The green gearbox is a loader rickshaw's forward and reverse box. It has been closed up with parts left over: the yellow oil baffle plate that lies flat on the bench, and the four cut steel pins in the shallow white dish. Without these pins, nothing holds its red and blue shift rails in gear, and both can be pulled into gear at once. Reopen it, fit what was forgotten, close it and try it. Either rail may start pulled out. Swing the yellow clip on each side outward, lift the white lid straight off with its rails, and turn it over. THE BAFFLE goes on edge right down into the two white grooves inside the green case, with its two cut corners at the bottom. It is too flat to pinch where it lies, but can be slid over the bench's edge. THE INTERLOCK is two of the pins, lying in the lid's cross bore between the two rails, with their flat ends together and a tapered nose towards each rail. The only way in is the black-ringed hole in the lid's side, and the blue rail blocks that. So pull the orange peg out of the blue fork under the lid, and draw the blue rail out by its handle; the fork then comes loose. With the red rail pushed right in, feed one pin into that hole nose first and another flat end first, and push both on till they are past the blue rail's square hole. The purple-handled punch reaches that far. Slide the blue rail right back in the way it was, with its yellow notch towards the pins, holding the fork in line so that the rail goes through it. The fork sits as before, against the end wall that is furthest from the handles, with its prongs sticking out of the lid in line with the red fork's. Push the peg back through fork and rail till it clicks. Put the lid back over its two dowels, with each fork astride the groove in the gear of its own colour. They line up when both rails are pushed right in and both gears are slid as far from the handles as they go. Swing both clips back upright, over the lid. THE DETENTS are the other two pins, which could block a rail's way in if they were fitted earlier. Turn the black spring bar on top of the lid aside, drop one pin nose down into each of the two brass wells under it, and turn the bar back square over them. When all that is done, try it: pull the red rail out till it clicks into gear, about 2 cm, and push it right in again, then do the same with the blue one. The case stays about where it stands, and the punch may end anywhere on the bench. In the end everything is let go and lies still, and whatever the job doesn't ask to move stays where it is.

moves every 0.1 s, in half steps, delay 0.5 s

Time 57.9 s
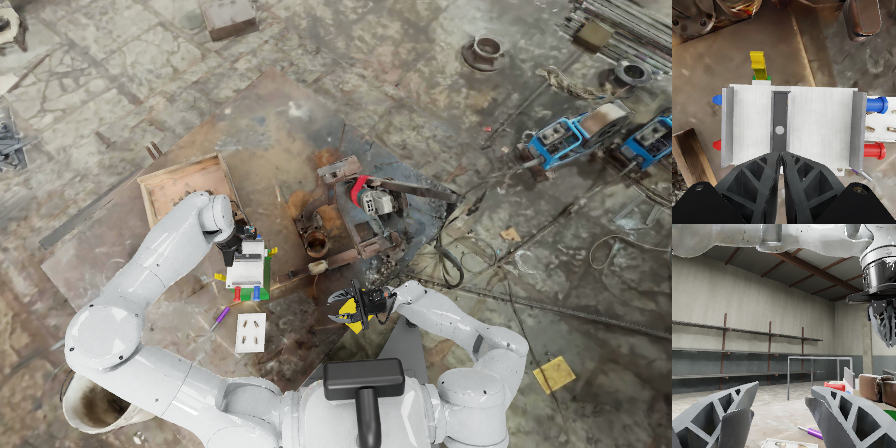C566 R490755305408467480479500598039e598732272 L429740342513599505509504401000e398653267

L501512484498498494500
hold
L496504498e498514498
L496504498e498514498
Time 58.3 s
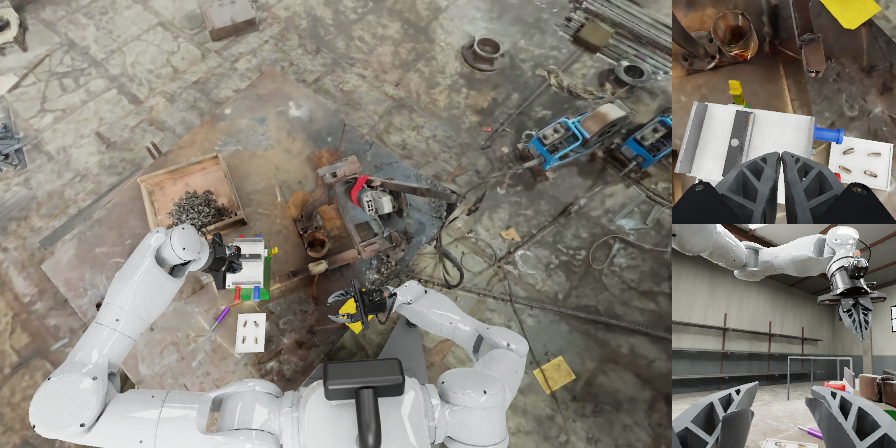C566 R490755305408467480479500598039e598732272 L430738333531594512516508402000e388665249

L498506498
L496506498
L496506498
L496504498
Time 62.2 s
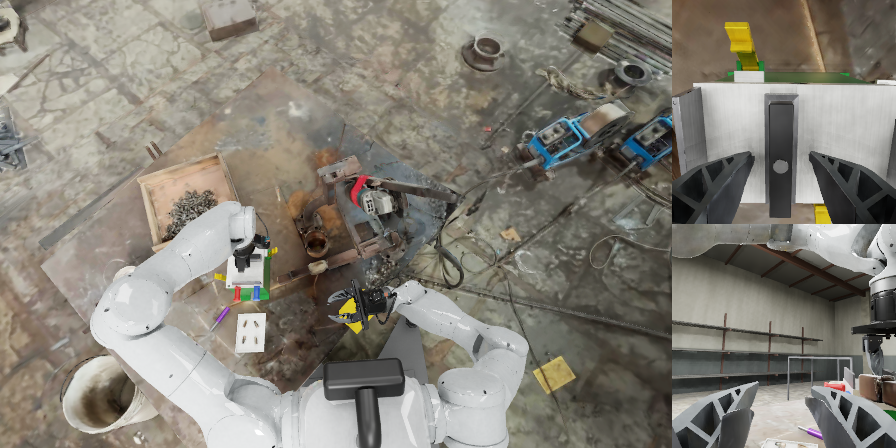C566 R490755305408467480479500598039e598732272 L428759346489599500504500400039e408652285

L502502500500500500479
hold
hold
hold
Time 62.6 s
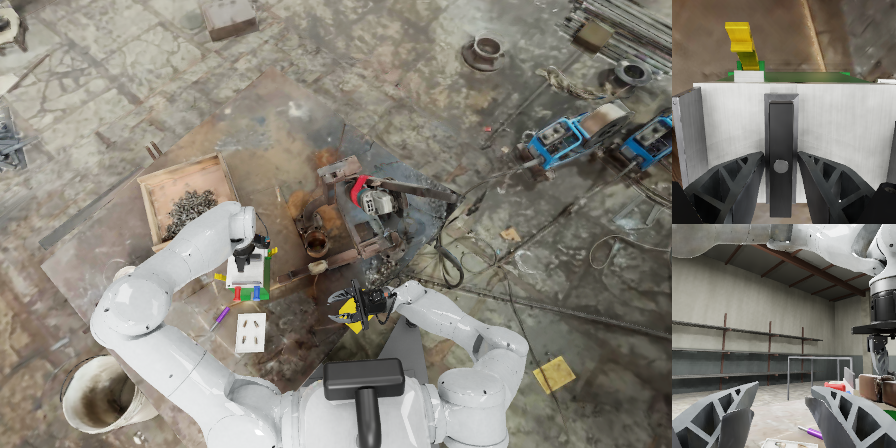C566 R490755305408467480479500598039e598732272 L428759346489599500504500400022e408653284

hold
L498496500500500494490
L494492500500500490490
L492488502499498488490
L490482502499496488490
L492480506500496492490
L496478508
L500472508
L500464506
L502464506
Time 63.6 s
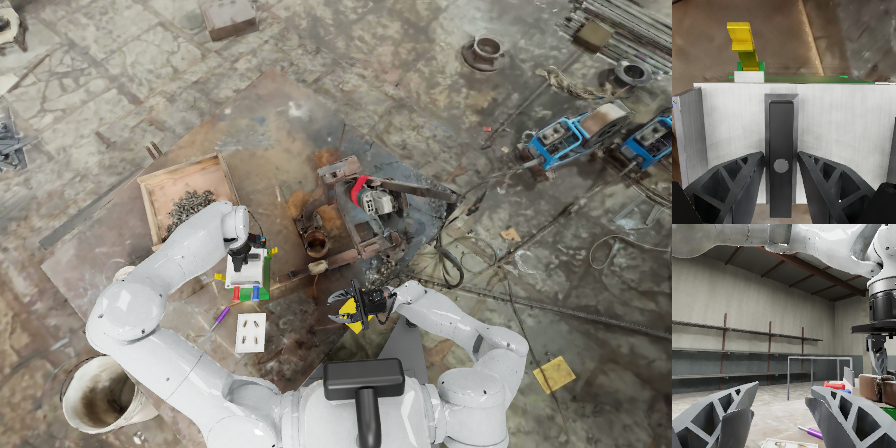C566 R490755305408467480479500598039e598732272 L427758346497600499504499400022e406653282

L502466504
L502478502
L500488504
L500494502
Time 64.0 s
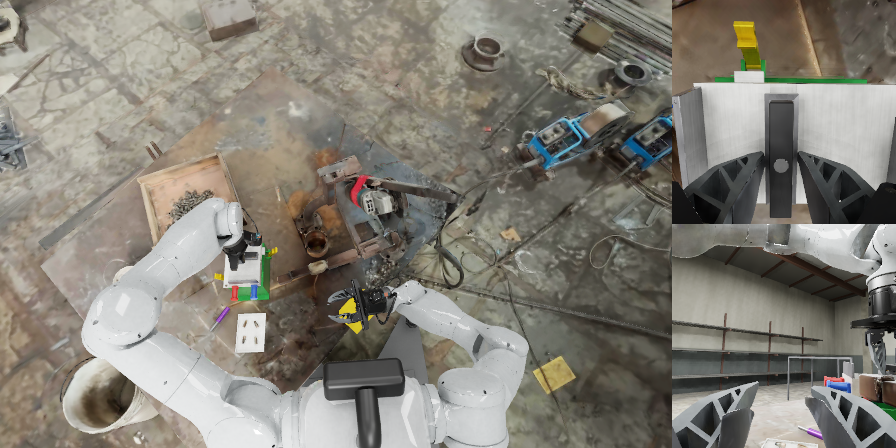C566 R490755305408467480479500598039e598732272 L426754346498600499505499400022e405652281

L502494502
L502494502
L502494502
L502494502
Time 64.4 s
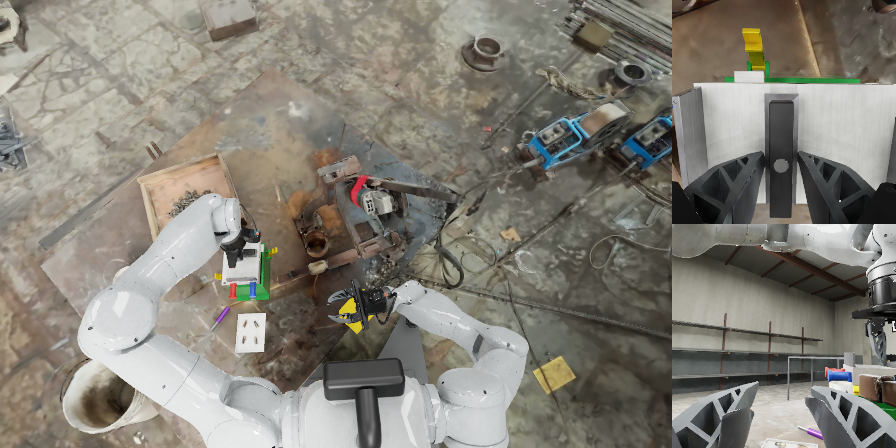C566 R490755305408467480479500598039e598732272 L426751347498600499505499400022e405651279

L502492504
L502470502
L500450502
L505442488503498486490
L510444468503494474490
L517468431504488450490
L527490403507486430490
L532502381506492422490
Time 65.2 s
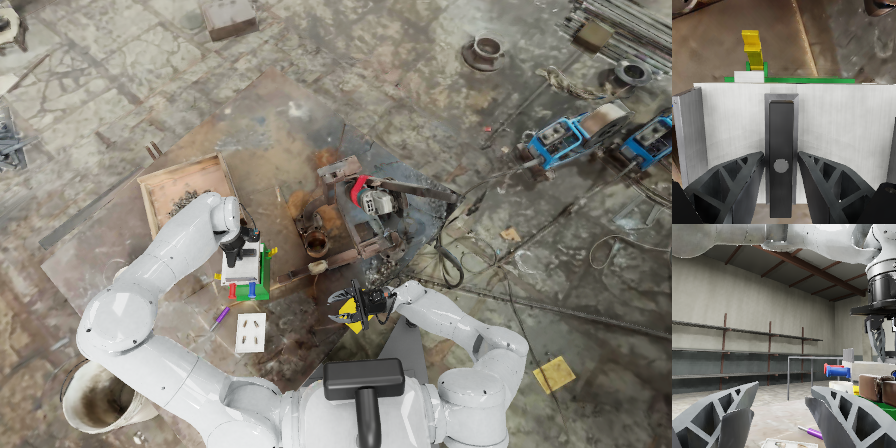C566 R490755305408467480479500598039e598732272 L426746346498600499505499400022e403651276

L540500384512498418490
L551498392516500415490
L557494389520500407490e561672355
L557512397516492413490e568594367
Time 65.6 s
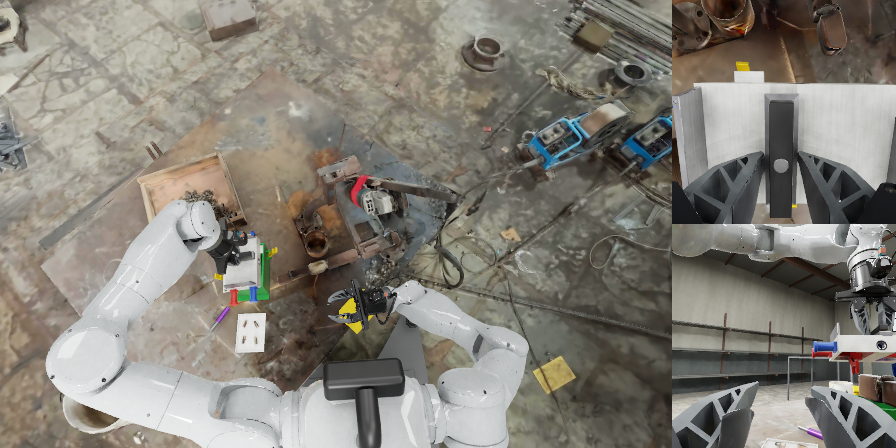C566 R490755305408467480479500598039e598732272 L429740333531595503513499401022e394664257

L562528413510488422490
L577532440507488432490
L582532462505488442490e542528456
L577522490504492464490e507498486
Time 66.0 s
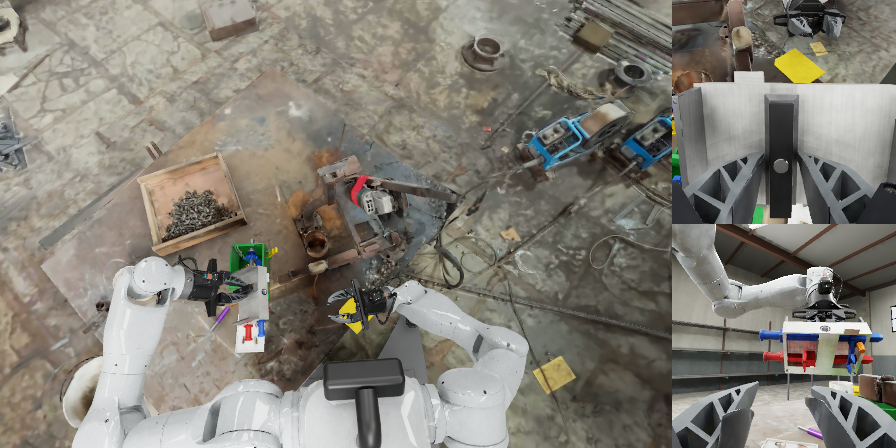C566 R490755305408467480479500598039e598732272 L439740309580560509510502401022e392703227

L568520501497498484490
L552506508500502492490
L538498510e479484519
L520494507e477478513
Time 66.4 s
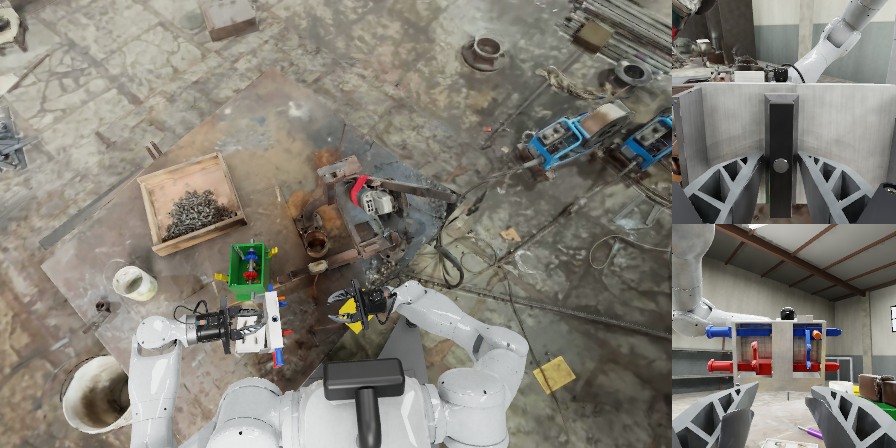C566 R490755305408467480479500598039e598732272 L453746297597514521520503402022e404717210

L510494496
L504494496
L504492498
L504492498
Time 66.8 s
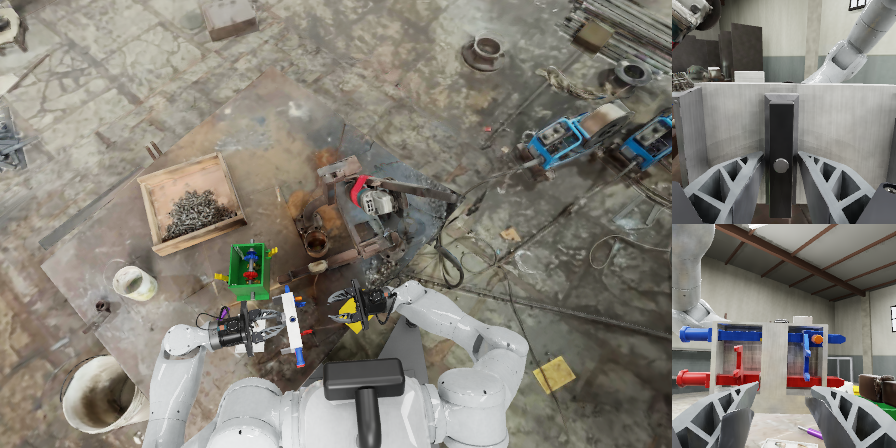C566 R490755305408467480479500598039e598732272 L463750299597508523523501403022e404717210

L504492498
L504492498
L504492498
L502494498
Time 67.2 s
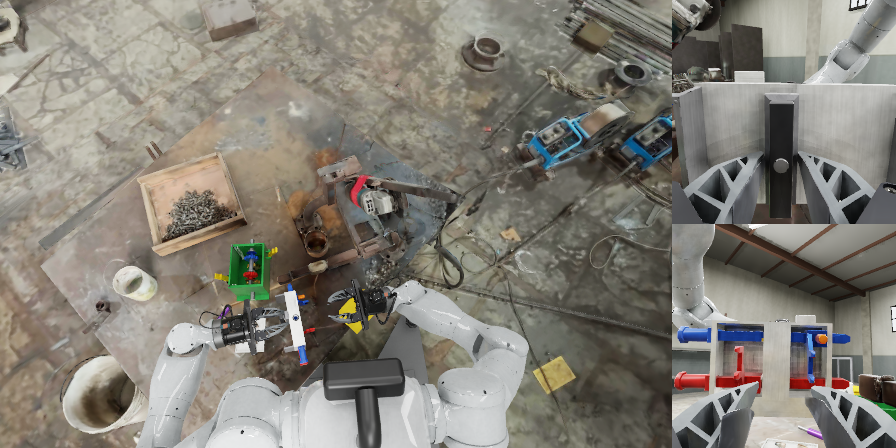C566 R490755305408467480479500598039e598732272 L463750299597508522522500402022e402715211

hold
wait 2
R480494489
R461488480
R449480470500498504500
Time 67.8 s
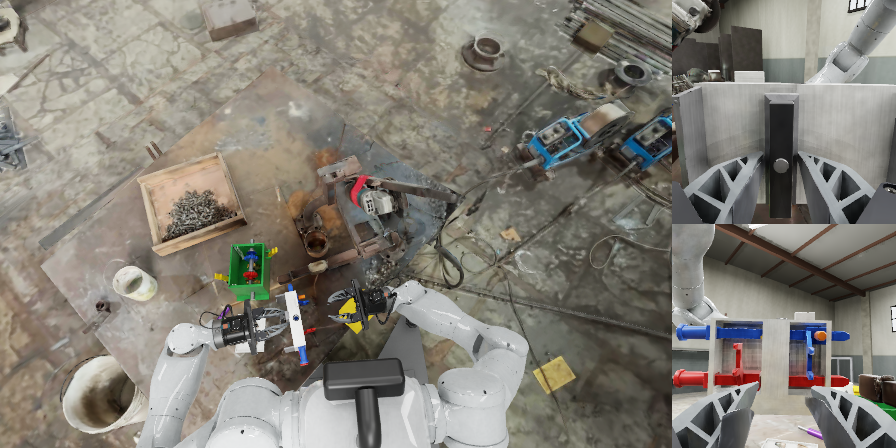C566 R490755305408467480479500598039e598733272 L464749299597507521521500402022e402715211

R445478469
R449480478
R455482484
R457482486
R457480488
R464482490e480514497
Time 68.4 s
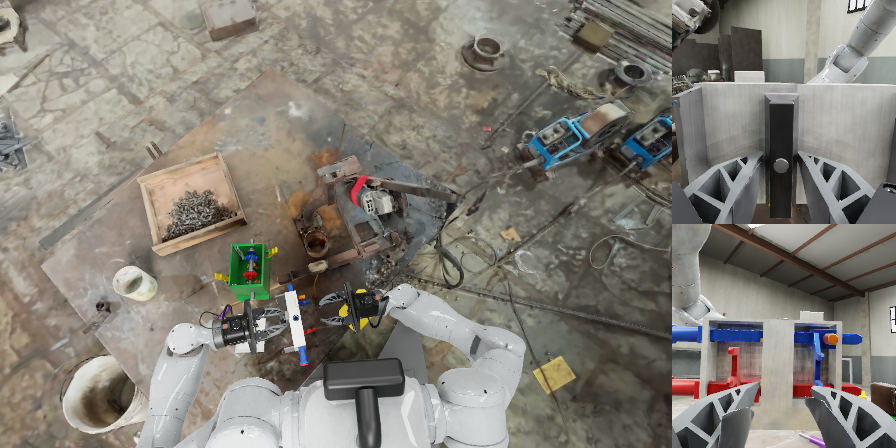C566 R483753302408467480480499598039e596734272 L464749299597507521521500402022e402715211

R472486491e482512495
R486490495
R494496496
R498498498500500502462
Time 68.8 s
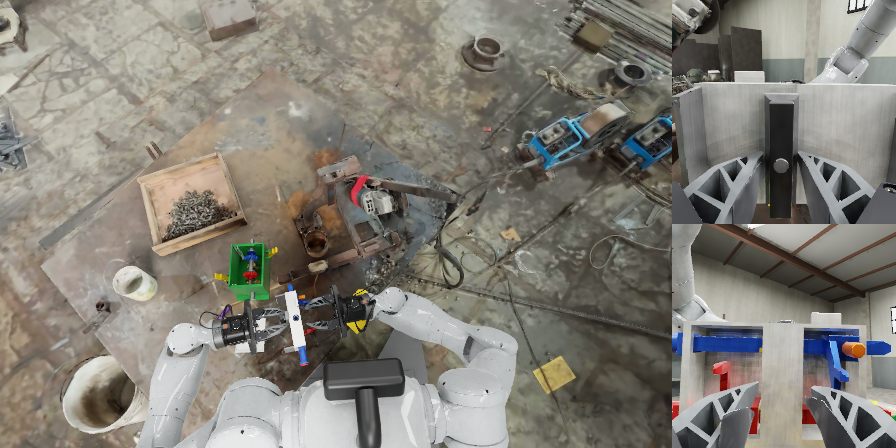C566 R473750299408467480479500598039e593736272 L464749299597507521521500402022e402715211

R498498500500500502462
R498500500500500500469
R498500500500500500469
R500500500500500500469
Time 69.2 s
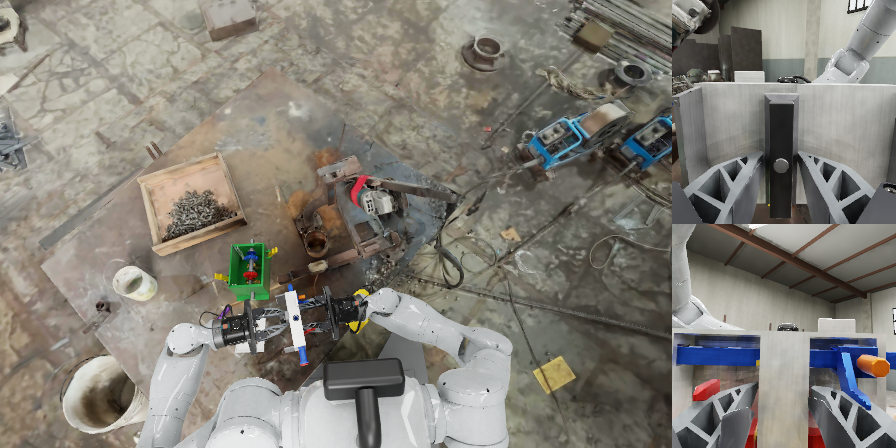C566 R469747298408467480479500598039e590737272 L464749299597507521521500402022e402715211

hold
R498498500
R498498500
R498500500
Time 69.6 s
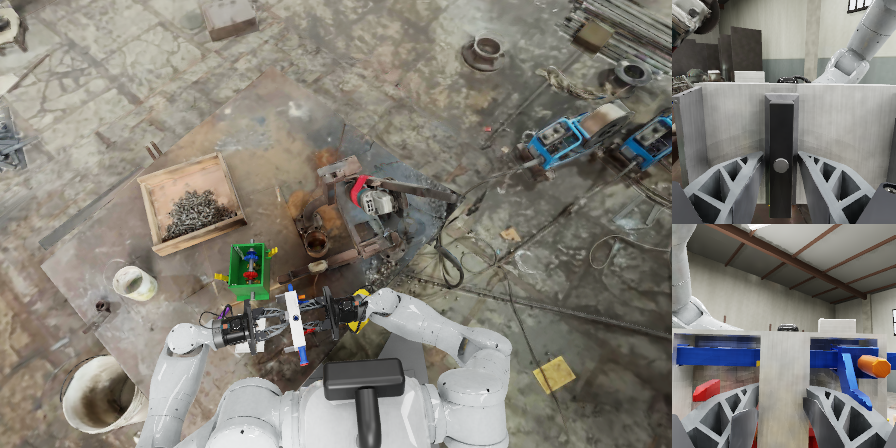C566 R469747298408466480479499598032e590737272 L464749299597507521521500402022e402715211

R500500500 L500500500500500500524
R500500498 L500500500500500500524
R498496498 L500506500498500502518
R498488500 L498508500
R498488500 L498506500
R498488500 L498506500
R498488500 L498506500
R498488500 L476504495
R498488500 L456502490
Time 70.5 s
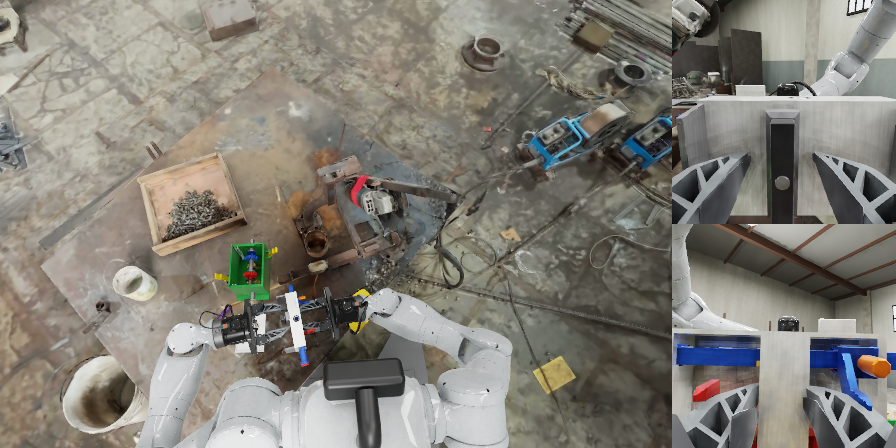C566 R469749298407468480479500598032e590737272 L464748299598506521521500402044e402715211

R498488500 L420500488500498504500e474456503
R498490500 L396498487498496504500e466442508
R498494502 L384500503493490516500
R498496502 L379498518491484524500
R494504498499502486490 L380490530491482528500e476446509
R492512496499506472490 L384492535491482530500e475444513
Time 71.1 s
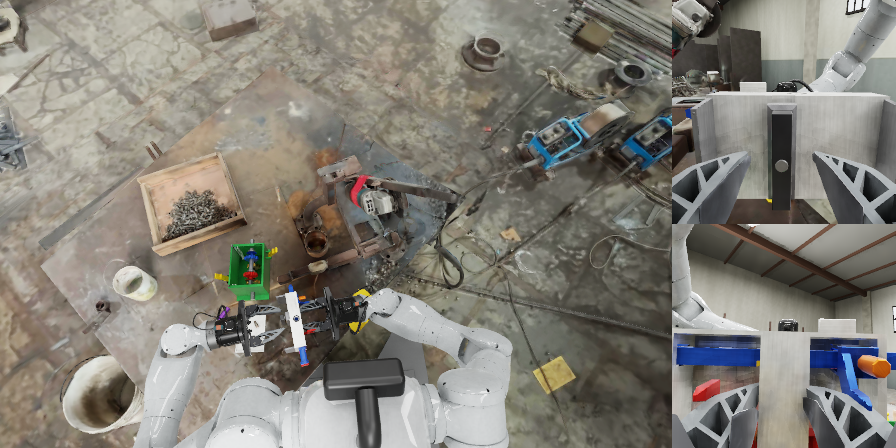C566 R469748297408467480479500598032e590737272 L456747297598506521521501402044e401712211

R489522485502508452490 L405494528491484526500
R485530479501512434490 L419496522493486520500
R485526475503512430490 L445498515497490514500
R483522473505510430490 L463498510498494510500e490472510
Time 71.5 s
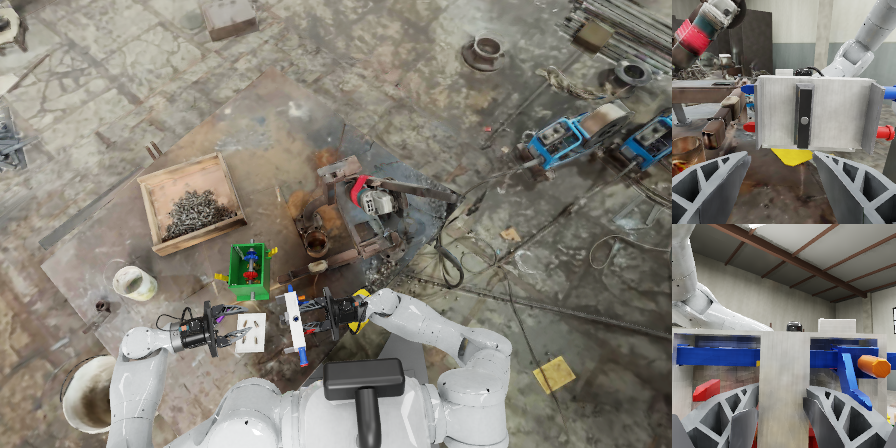C566 R468749297407469481479501598032e591737272 L435746299594518528528499404044e396704212

R481522475503510428490 L482500503e490470508
R477518475503510430490 L492504498
R473518473503510428490 L496504498
R471520473503512426490
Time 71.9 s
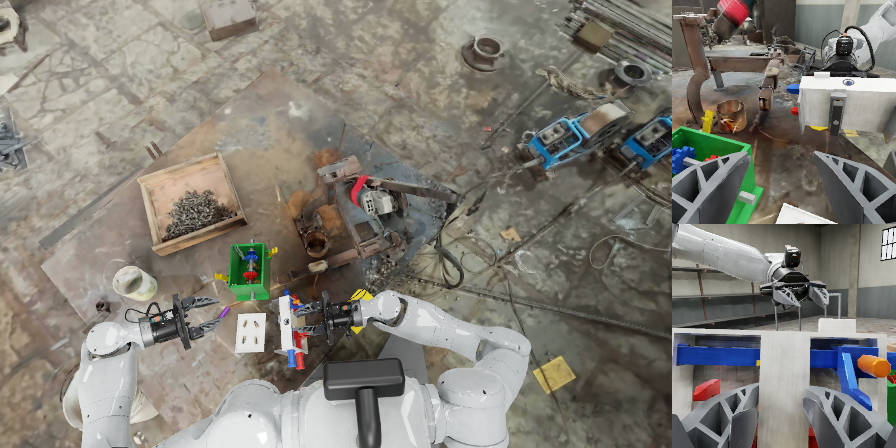C566 R465758295402517491492509599032e598731273 L416744305586536536538500408044e393696214

R471520477503512426490e336404672
R489546485508510406490e298368673
R505574488513508402490e293366642
R512588491515506401490e290366612
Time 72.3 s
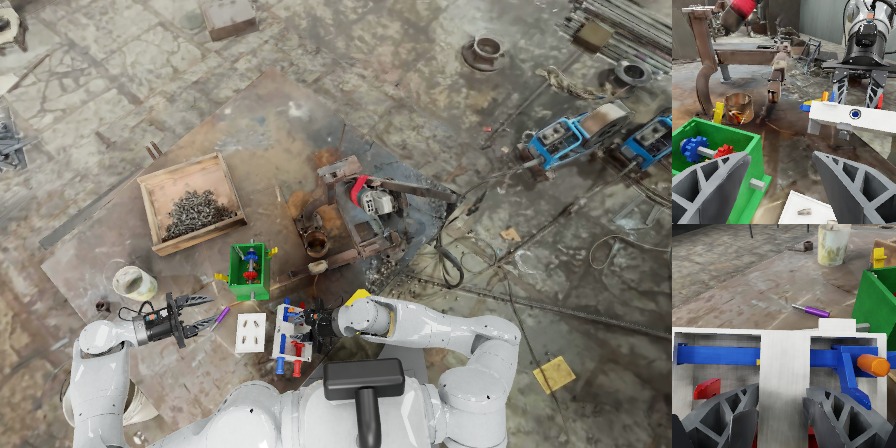C566 R464767291425566499507510599032e589731282 L414744305585538536539500408044e392693215

R522596501518502419490e334392576
R525594513519500443490e384422543
R513564523515498475490e445456519
R505538518506500494490 Le498490504
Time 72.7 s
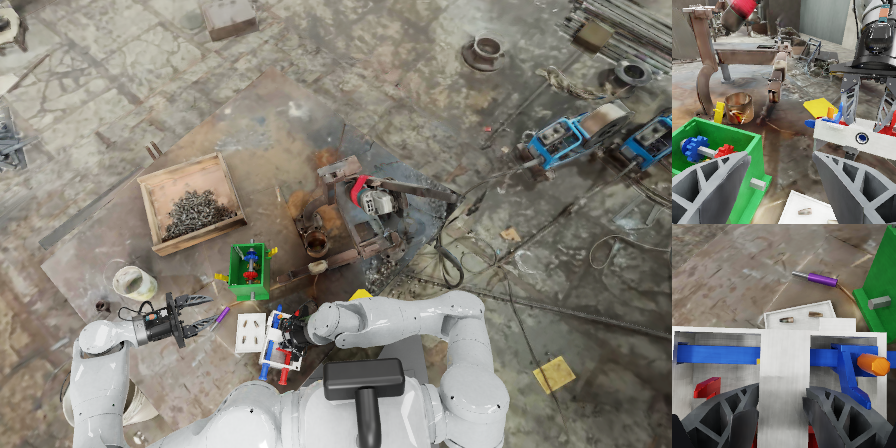C566 R456767287439580499516514598032e572727296 L414744305585538537540500408044e392693215

R500516510 Le498490504
R502506508e496490504
R502500506e496488506
R502500510
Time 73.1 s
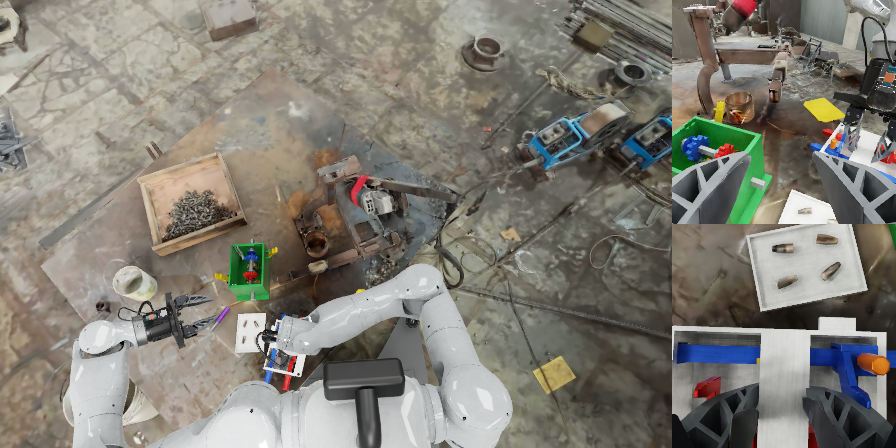C566 R459784285475597504520501598032e549713307 L414744305585538537540500408044e392692215

R500500508
R500500506
R500500506
R500500506
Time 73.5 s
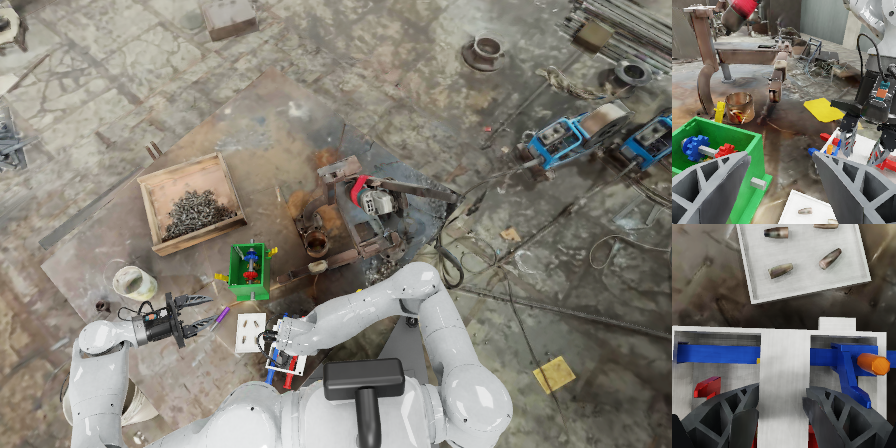C566 R459786285474597504520501598032e547712308 L414744306585538537540500408044e391691215

R500504506
R500508504
R500506502e485466513
R500508498e481456515
R504508504
R504508506
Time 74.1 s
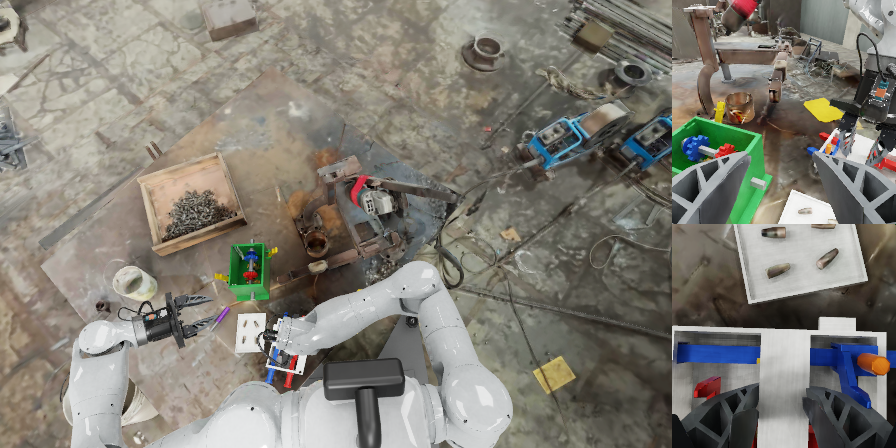C566 R459786286474597505520500598032e547710309 L414744306585538537540500408044e391691215

R504512504
R500500500500500500490
R500500500
hold
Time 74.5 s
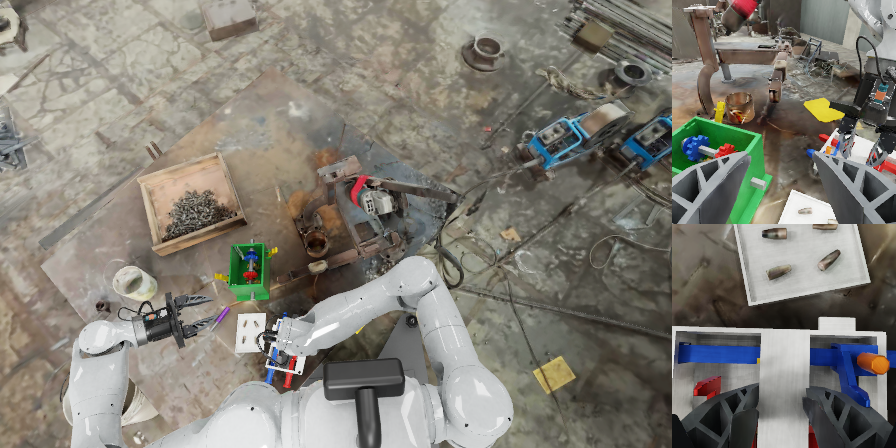C566 R458787285474596505520500598032e545706310 L414744306585538537540500408044e391691215

hold
R502502500500500500514
R502502500500500500507
R502502500500500500505
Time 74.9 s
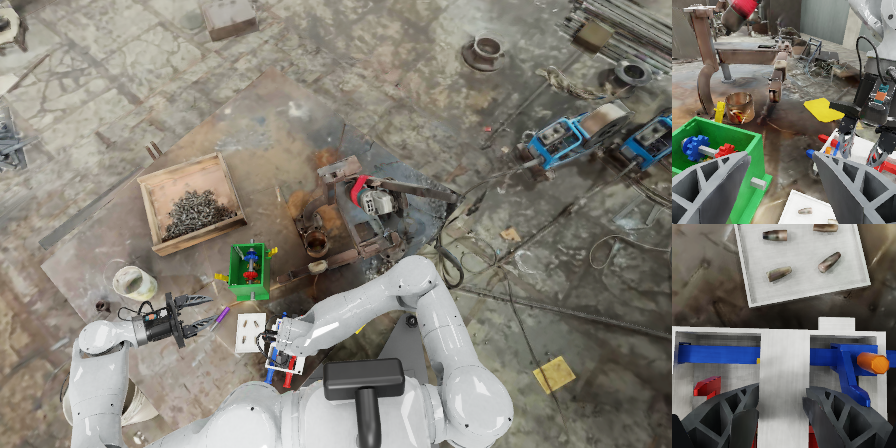C566 R458787286474596505520500598032e545706310 L414744306585538537540500408044e391691215

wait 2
R502502502
hold
R508484500
R514464499
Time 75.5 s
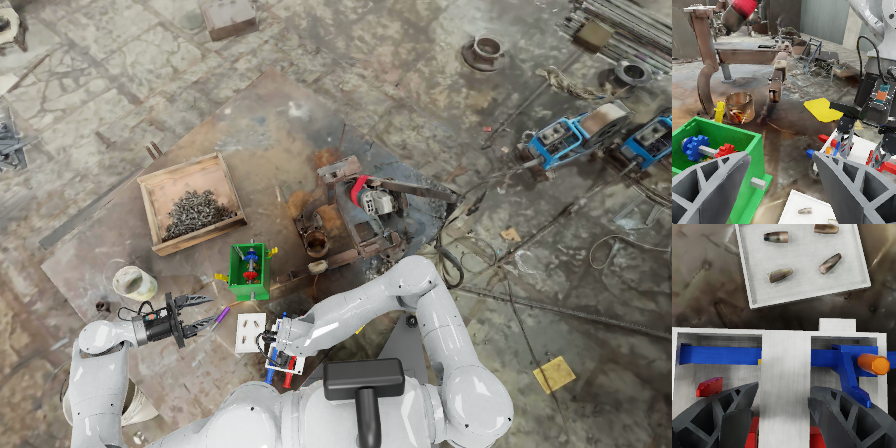C566 R457786285473596505520500598039e545704311 L414744306585538537540500408044e391691215

R520438501e509438522
R524424501e513420525
R539444514496508510485
R553470519487516519485
R583506528475528529492
R599526529466534538500e711532450
R619540530462540540500e718524412
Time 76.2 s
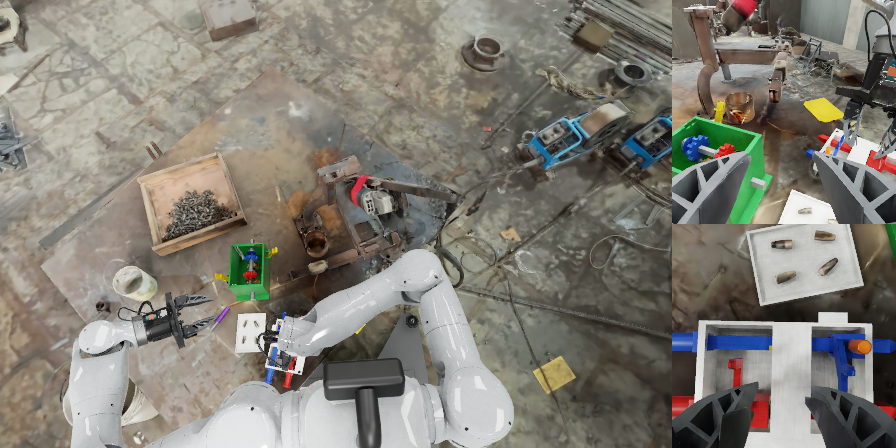C566 R461775284474596504520501598039e551699313 L414744306585538537540500408044e391691215

R621542530462540540500
R623544530460542540500
R623546534460542540500
R625548534460542538500
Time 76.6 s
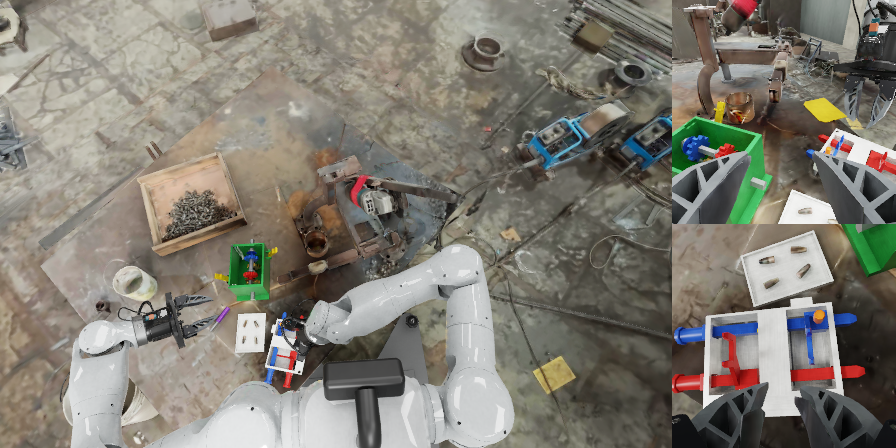C566 R471772288455589497531519593025e572697311 L414744306585538537540500408044e391691215

R625550534460542538500
R623548534460540540500
R623552532460540538500
R621552532460540538500
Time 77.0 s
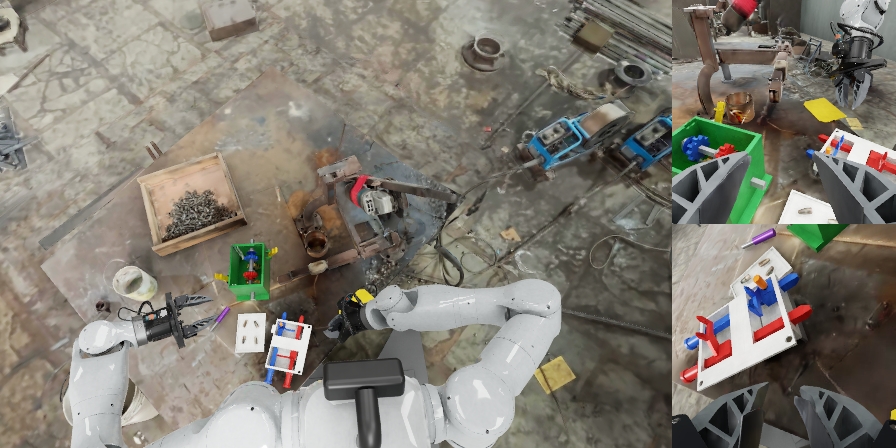C566 R495778295422562491540560570025e610699289 L414744306585538537540500408044e391691215

R619552528460538540500
R605550523464534534500
R595548519469530531500
R563542515477524525500
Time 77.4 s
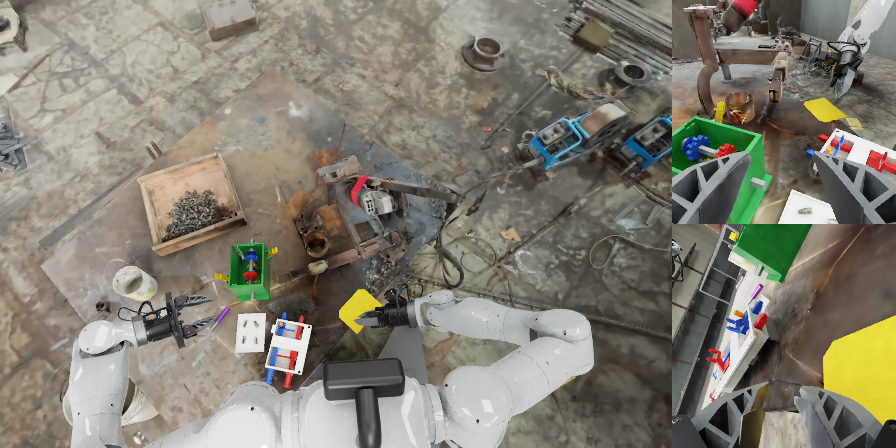C566 R518783304405532502530588538025e618702276 L414744306585538537540500408044e391691215

R535546512481518515500
R494538510490508508500
R465538510
R463520510e480526495
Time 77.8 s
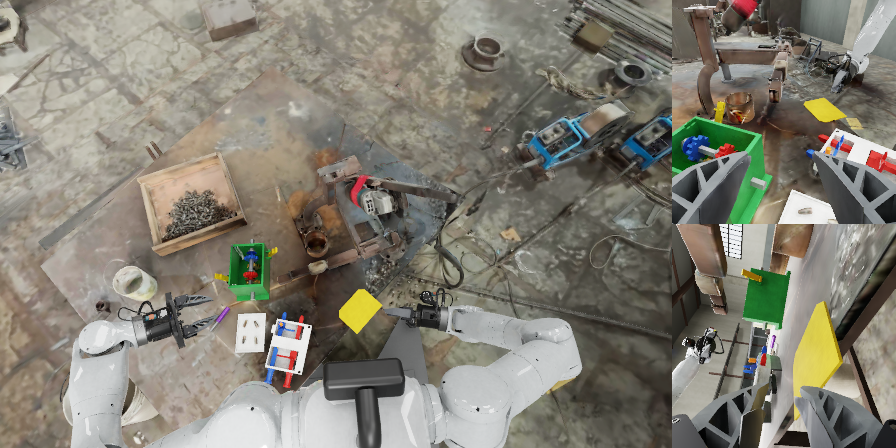C566 R537789310402508520510599511025e615711274 L414744306585538537540500408044e391691215

R474508505e494514490
R492502504
hold
R502504496
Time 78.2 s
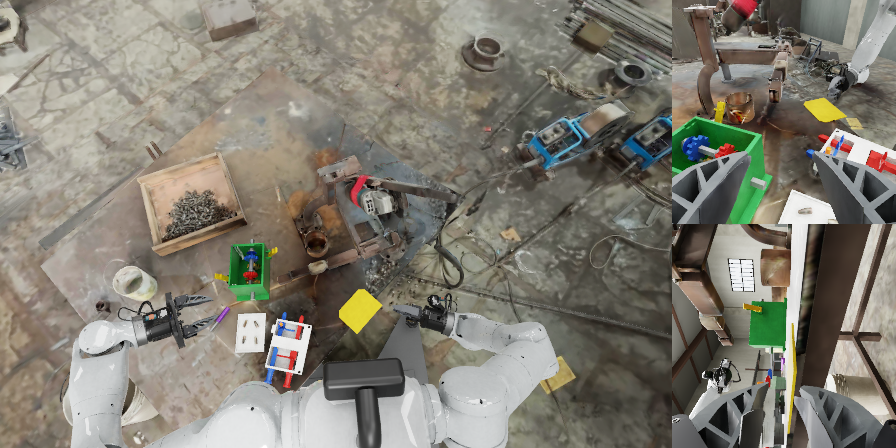C566 R540797314405500530500600501025e609721273 L414744306585538537540500408044e391691215

R502504496
R502504496
R502504496
R502502496
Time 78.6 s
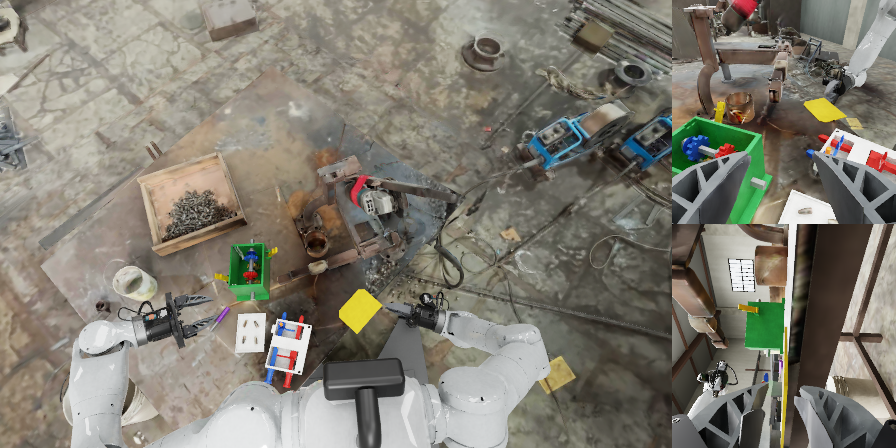C566 R536798315405500530500600501025e607724273 L414744306585538537540500408044e391691215

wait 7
R488502503
R476502507
R463498510
R461494512
R467494510
R473496511
R484496509
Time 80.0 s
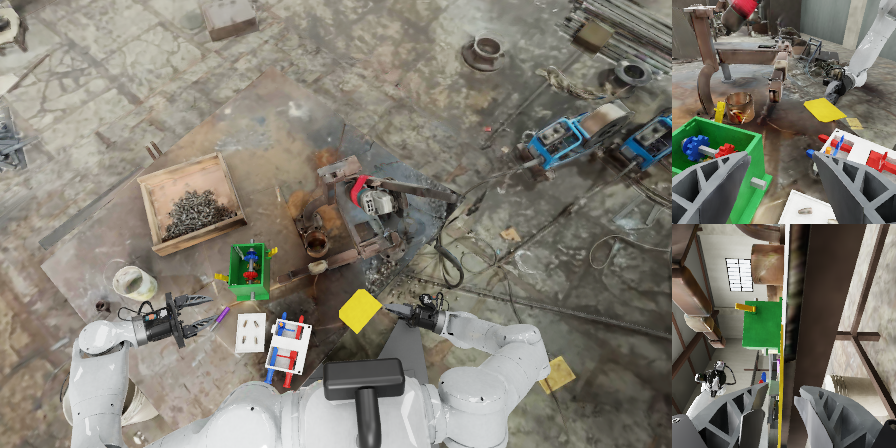C566 R535799315404501530501600500025e606724273 L414744306585538537540500408044e391691215

R492496506
R498498504500500502476
R500498504500500502476
R500498504500502500489
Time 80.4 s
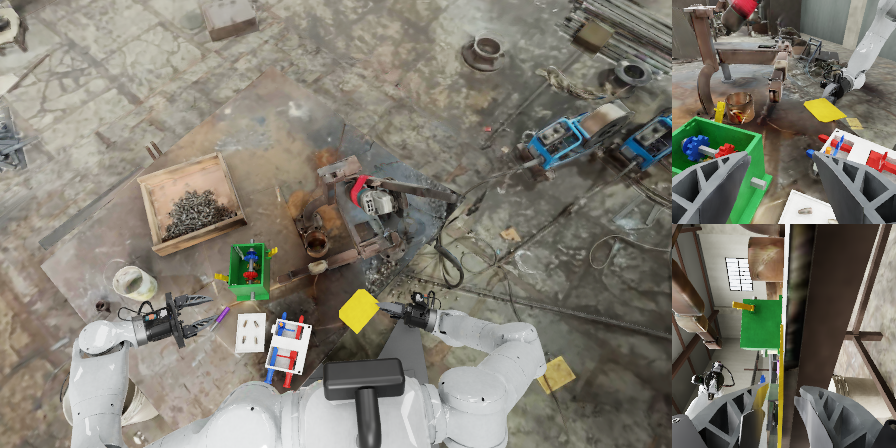C566 R528799316404501530501600500025e605725274 L414744306585538537540500408044e391691215

hold
hold
hold
hold
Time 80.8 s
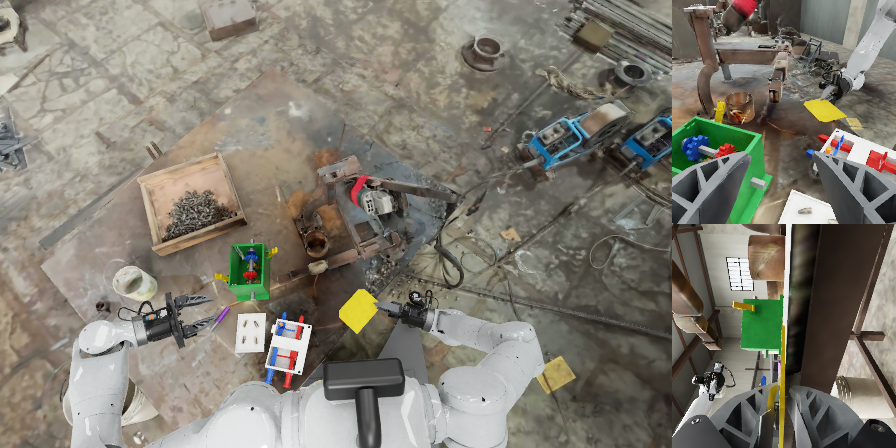C566 R527798316404500529500600500007e605725274 L414744306585538537540500408044e391691215

hold
hold
hold
hold
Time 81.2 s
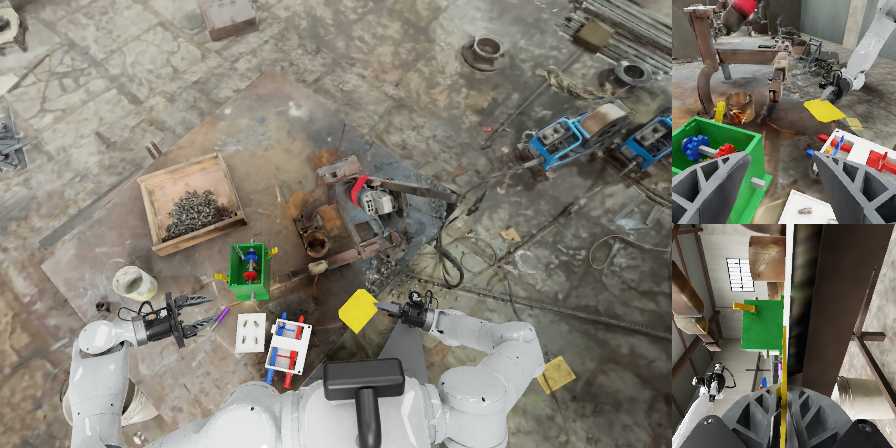C566 R527798317405500530500600500003e605726272 L414744306585538537540500408044e391691215

Re503512474
Re507524446
Re503530432
Re495534432
Re487534433
Re479536437
Re480526455
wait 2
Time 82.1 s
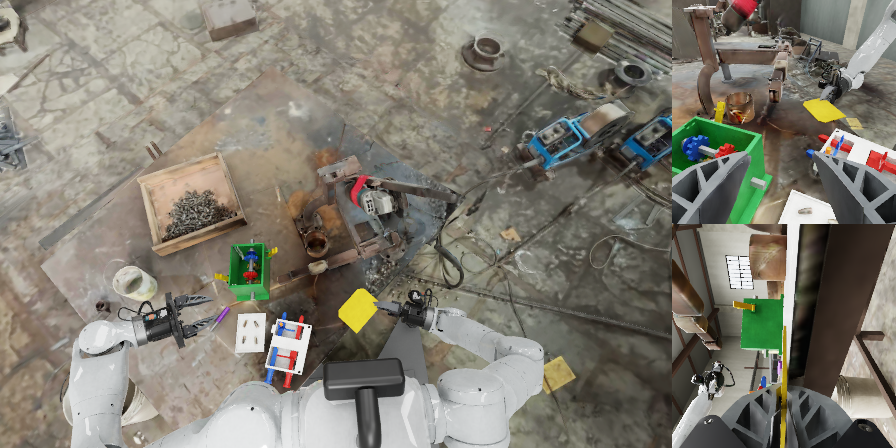C566 R527798317404501529501600500003e605730263 L414744306585538537540500408044e391691215

R498502498
R496502496
R498500496
R498500498
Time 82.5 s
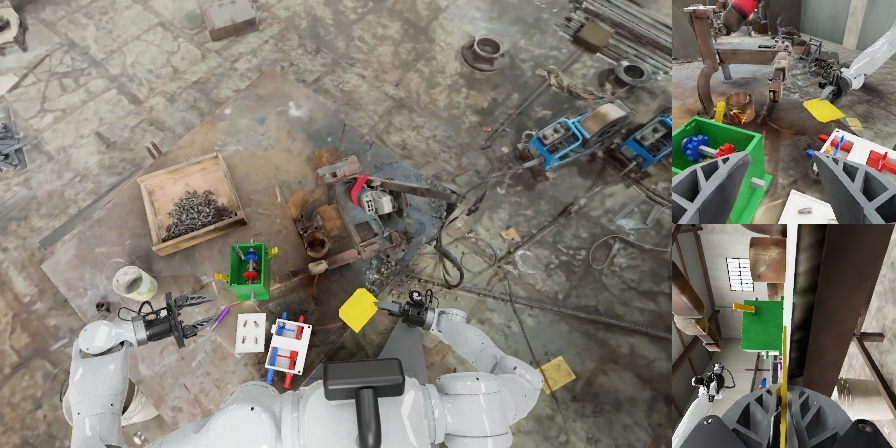C566 R528798317405500530500600500003e603735254 L414744306585538537540500408044e391691215

hold
hold
R494482500498498500498
R490464504
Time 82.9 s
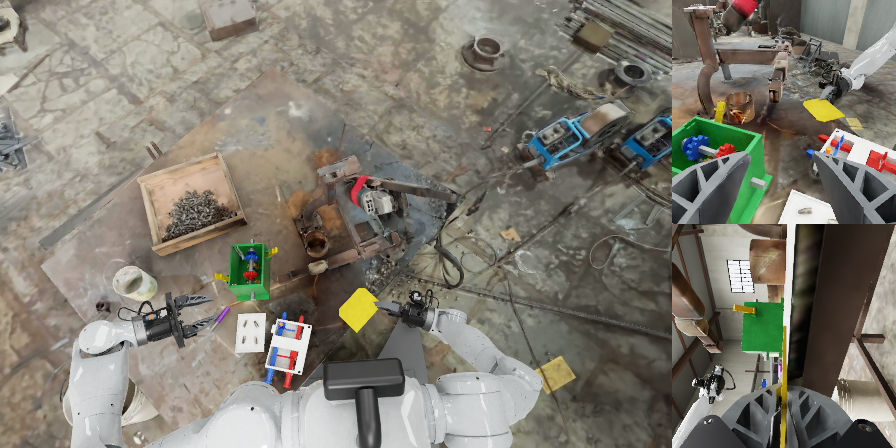C566 R527798317405500530500600500003e603734254 L414744306585538537540500408044e391691215

R463444488478486505498
R433438471458474508498
R414428460451466510498
R408424460447464510498
R404420461452472504498
R402420461458478496498e516472549
R404418459467482486498e525458555
